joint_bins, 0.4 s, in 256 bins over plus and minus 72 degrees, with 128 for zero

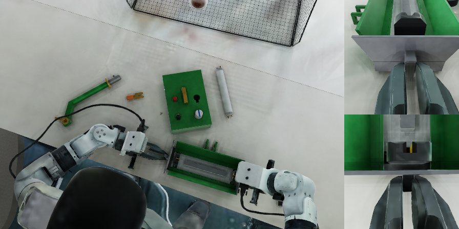R joints -19 -79 31 7 22 -10 68, 210 -228 24, -2 50 -87, 100 4 0, 9. L joints -16 39 -33 -4 -21 -2 -53, 200 -8 21, 4 -96 -27, -100 -4 0, 8. Camera 83 -81 889, 26 10 -96, 33 -95 -1

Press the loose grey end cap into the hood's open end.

128 128 128 128 128 128 128 0 128 127 127 126 129 130 130 0
